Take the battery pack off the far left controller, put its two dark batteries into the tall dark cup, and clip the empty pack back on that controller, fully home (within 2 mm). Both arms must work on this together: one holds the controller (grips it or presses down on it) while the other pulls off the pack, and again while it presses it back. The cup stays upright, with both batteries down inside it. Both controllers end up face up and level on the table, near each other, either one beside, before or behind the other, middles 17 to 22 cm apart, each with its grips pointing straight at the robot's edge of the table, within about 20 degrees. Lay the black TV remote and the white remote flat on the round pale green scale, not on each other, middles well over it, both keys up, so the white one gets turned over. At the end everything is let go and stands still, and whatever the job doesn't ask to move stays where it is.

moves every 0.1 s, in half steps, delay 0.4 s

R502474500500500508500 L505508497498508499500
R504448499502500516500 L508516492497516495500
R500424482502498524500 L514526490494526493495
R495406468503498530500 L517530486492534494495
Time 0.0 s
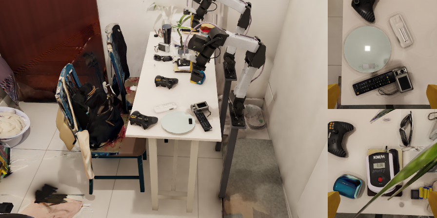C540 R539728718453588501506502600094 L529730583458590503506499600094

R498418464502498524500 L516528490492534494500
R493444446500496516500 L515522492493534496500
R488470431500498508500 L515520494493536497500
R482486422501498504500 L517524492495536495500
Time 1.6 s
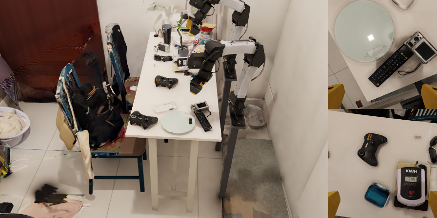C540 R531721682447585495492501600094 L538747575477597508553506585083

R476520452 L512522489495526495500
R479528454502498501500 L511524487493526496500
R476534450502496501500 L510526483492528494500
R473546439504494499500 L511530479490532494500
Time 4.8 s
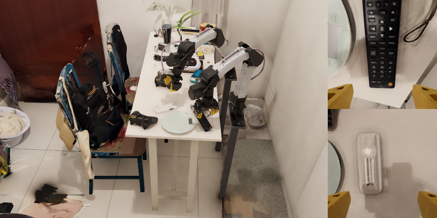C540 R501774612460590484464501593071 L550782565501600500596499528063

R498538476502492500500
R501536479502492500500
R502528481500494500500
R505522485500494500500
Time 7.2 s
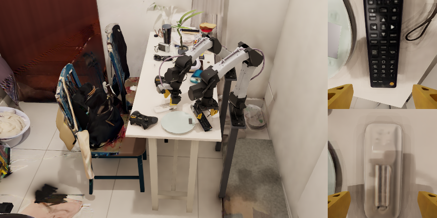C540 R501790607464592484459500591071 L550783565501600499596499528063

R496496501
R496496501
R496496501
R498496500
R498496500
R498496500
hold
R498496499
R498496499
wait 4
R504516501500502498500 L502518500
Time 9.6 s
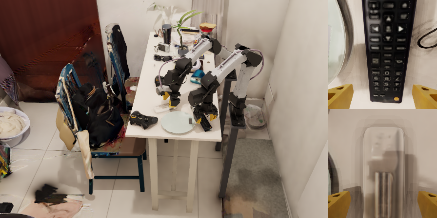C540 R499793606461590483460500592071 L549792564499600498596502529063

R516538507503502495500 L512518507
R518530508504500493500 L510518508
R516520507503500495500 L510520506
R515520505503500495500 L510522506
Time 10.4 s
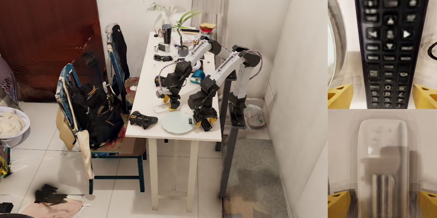C540 R500798606461591483461500592071 L550797564499600498596502529063

R506502499 L508506506
R506502499 L508506506
R506502499 L507504504
R506502499 L505502503
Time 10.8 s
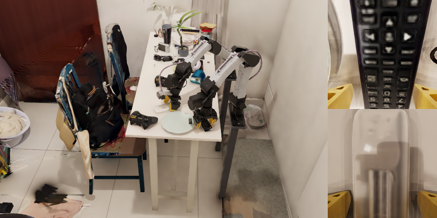C540 R501800607462591485461499592071 L550798564499600498596501529063

R506502499
R506502499
R506502499
R506502499501500498460 L500500502502500500461
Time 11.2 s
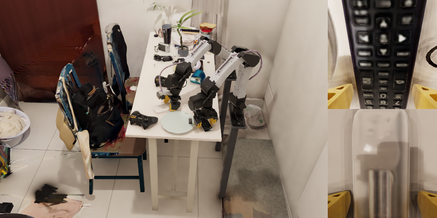C540 R501800607462591485461500592071 L551799564500600499596500528063

R506502501501500498460 L500500502502500500461
R500502502502500500478 L500500502502500500478
R499502504502500500478 L500500502502500500478
R499502504502500500477 L500500502502500500478
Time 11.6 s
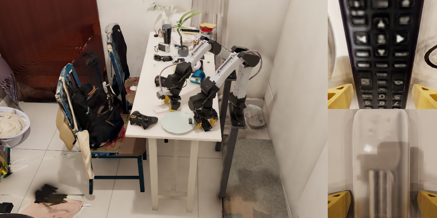C540 R501800606462591484461500592053 L551799564500600499596500528047

R499502504
R499502504
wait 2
R496474501497500503490 L498484500
R493450497494500508490 L498466500
R490420500482504510490 L493448497
R489392505472510513490 L477434491496500509490
R485384514457518510490 L462426488493494514490
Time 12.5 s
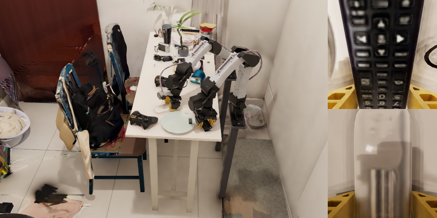C540 R501800606462591484461500592053 L551799564501600499596499528047

R481382515447524510490 L461428491493490514490
R477390526444528505490 L446448498493476512490
R479404534443532501490 L435464505493466512490
R483414531442530497490 L427476513494456510490
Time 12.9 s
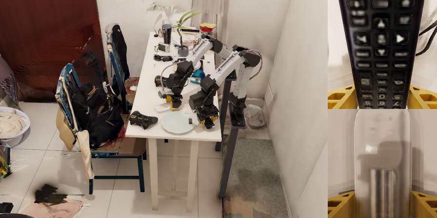C540 R503797607462590481463504593053 L553793565506600502596494528047

R488414526441528495490 L428484517496448507490
R489410521439526496490 L424484518496444507490
R488406519438526498490 L424482518496442507490
R488406519437524496490 L424482518496444507490
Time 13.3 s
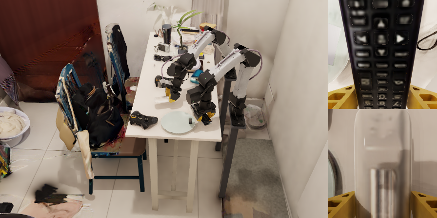C540 R502789613457584467477526594053 L547788566503600500592497539047

R488408519439522494490 L426482517497444507490
R488410517439520494490 L438494515497454507490
R490410517439518494490 L449506512498464509490
R491410514437516492490 L465516510497478507490
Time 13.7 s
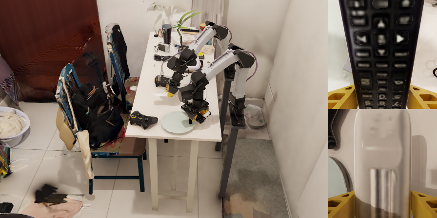C540 R500784617454576454493549587053 L538788569504600500579497561047

R493410514437514492490 L471520507497486507490
R493410512437512492490 L483522508497492505490
R495412512438510490490 L492522508
R496414511438508490490 L496514509
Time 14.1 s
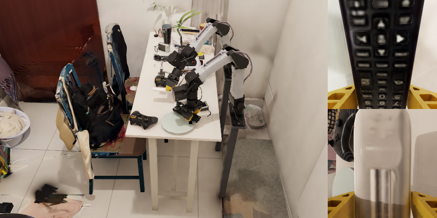C540 R499779621451564441505570571053 L531790570504600500567497575047

R496414511440504490490 L494506508
R499424506455502494490 L494502508
R499426506455500494490 L494502508
R499424504454498496490 L494502508
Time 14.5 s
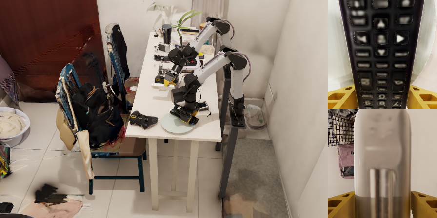C540 R497775623449549429515586549053 L530794570502600500564499577047

R496428507458498496490 L497502505
R496438509457496492490
R496444507453494491490
R497456507456492490490
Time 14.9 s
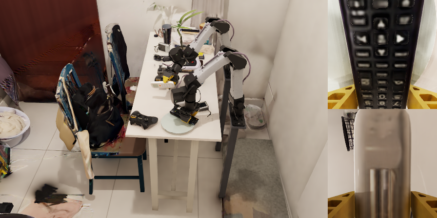C540 R497770623449536422521593529053 L529794571502600500564499577047

R500478508466492485490
R501490506478494487490
R501486506486496495490
R499480506492496500490
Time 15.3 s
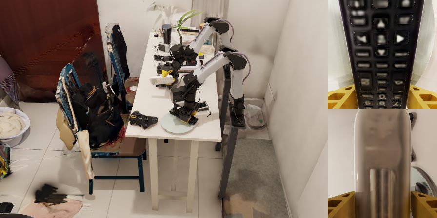C540 R495762623450518416523597508053 L529794571501600500564499577047

R497480507493496504490
R496480507495498505490
R496480509496498507490
R496482507497498507490
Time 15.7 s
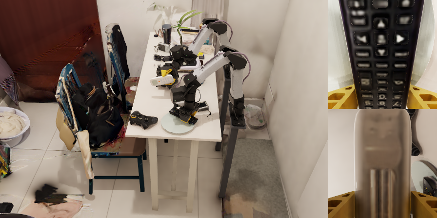C540 R496763623452516414530595501053 L529794571501600500564499577047

R497486505
R500488500
R500488498
R498490500
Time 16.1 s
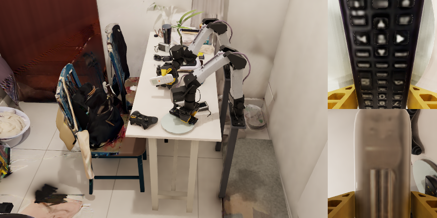C540 R496762624453514413530596500053 L529794571501600500564499577047

R498490500
R498490500
R498492500
R498490500
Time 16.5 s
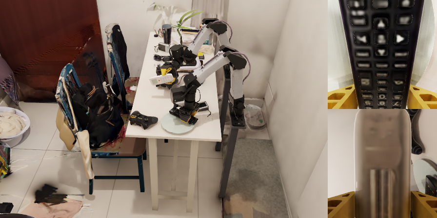C540 R496762624453514413529596500053 L529794571501600500564499577047

R498492500
R498492500
R498492500
R498492500
R498492500
R498492499
R498492499
R498492499
R500492498
R500494498
R500494500
R500494500
R500496500 L500500500500500500520
R500496500 L500500500500500500520
R500496500 L498498500500500502515
R500496500 L492494502
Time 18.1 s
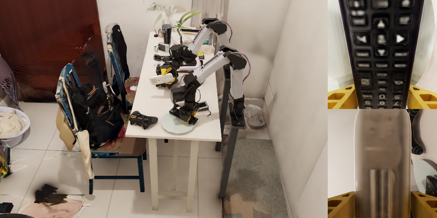C540 R496762624453514413529596500053 L529794571501600500564499577047

R500496500 L492494502
L492494502
L492494502
L494494499
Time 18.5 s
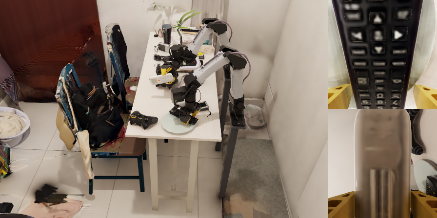C540 R495761624453514413528596500053 L530795571503600499564499577066

L494494499
L494496499
L490474500498500511500
L487452499496500519500
L483424498495500532500
L483408498492500537500
L486406501495498538500
L486408503499494537500
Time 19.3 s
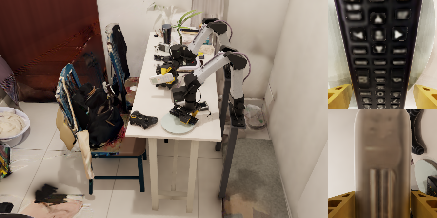C540 R495761624453513413528596500053 L529792571499600498564503577066

L482438512513486530506
L478464520526476525506
L471482525538470520507
L471486525541466519500
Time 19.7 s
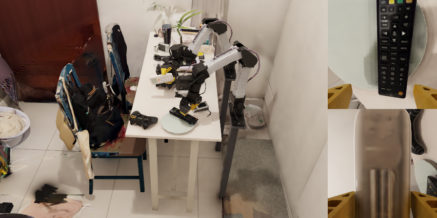C540 R495761624453513413528596500053 L527776570476597493561521576066

L474486529545464516506
L476488530547464516500
L479490532548466513505
L483494531550466511500
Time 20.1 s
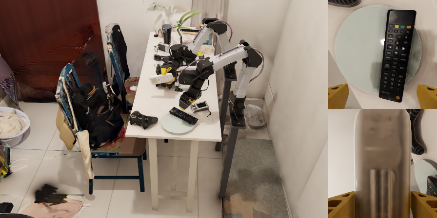C540 R495761624453513413528596500053 L523772574465594502550517585075

L485498534551468508500
L485498534553468506500
L485496534556470503500
L484494535556472503500
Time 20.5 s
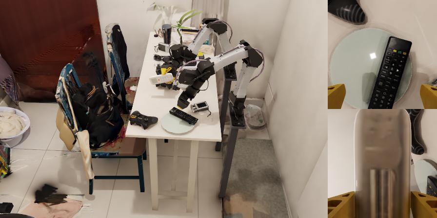C540 R495761624453513413528596500053 L518769578455588514535503594082

L484496535558474501500
L485500534559476496500
L485502534560476494500
L484506535562478492500
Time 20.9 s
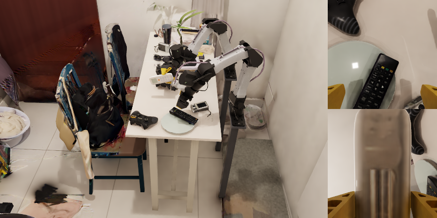C540 R495761624453513413528596500053 L514767582447580527522482596082

L486508536563482487500
L486508536564484483500
L485506534564486483500
L485506534563488481500
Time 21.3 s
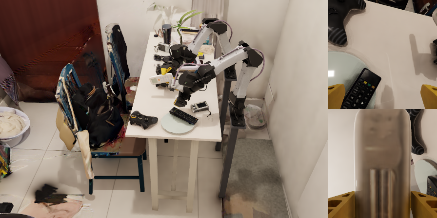C540 R495761624453513413528596500053 L509764587440569540513459590082

L488508536565490479500
L486508536564494477500
L488506538564496475500
L488506538563500473500
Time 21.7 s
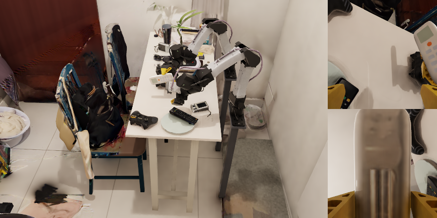C540 R495761624453513413528596500053 L505763591438558553506436576082

L488504538563502469500
L487506540562506467500
L485500542560508465500
L484494545558512466500
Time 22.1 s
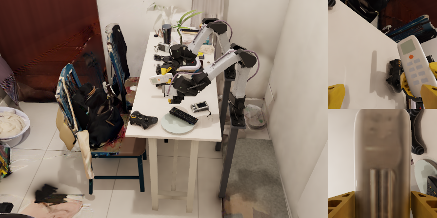C540 R495761624453513413528596500053 L500761595439545565499417556082

L481488543556514466500
L477482540556516468500
L476486545547514472500
L480494548539512472500
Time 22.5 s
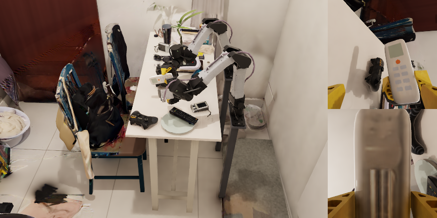C540 R495761624453513413528596500053 L497762600445533577488406531082

L484500547530510472500
L490510535524508472500
L492516529517504475500
L491518523510502481500
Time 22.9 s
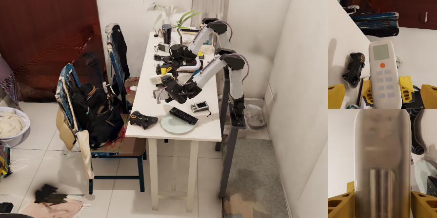C540 R495761624453513413528596500053 L492759606452518586484402512082

L491516523507502486500
L488520519504500489500
L486518518502500491500
L483518516501498494500
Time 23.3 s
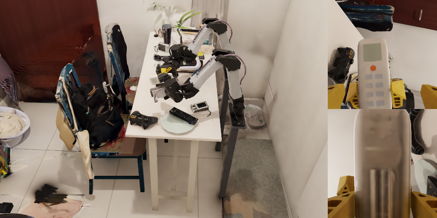C540 R495761624453513413528596500053 L491758611456514588477403504082

L482516512
L485514506
L486514501
L488512501
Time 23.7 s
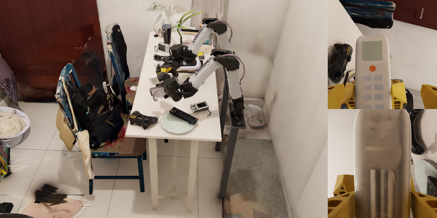C540 R495761624453513413528596500053 L491759615458514589474403503082

L488512501
L488512501
L490508500
L492502500
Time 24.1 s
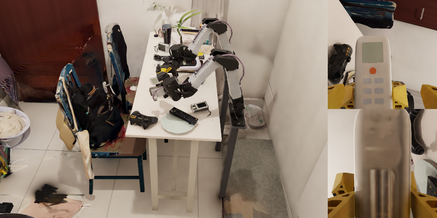C540 R495761624453513413528596500053 L490759615457514589474404503082

L496498499
hold
hold
hold
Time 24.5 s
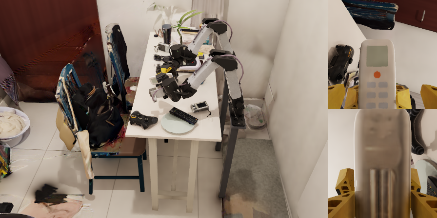C540 R495761624453513413528596500053 L489761615457515589472404503082

L495508515
L488516529
L486524538501500494500
L487524534502498491500
L487514522501496494500
L488508517
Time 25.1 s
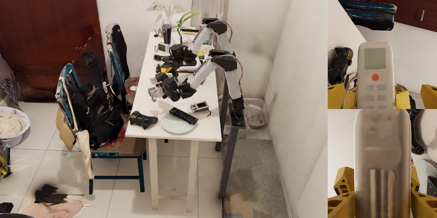C540 R495761624453513413528596500053 L488761617457514589475403504082

L489506515
L489506515
L492504508
L492504508
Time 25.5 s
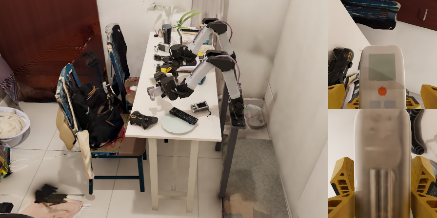C540 R495761624453513413528596500053 L486764623457515589472404503082

L492502510
L491504514
L493504512
L495502505
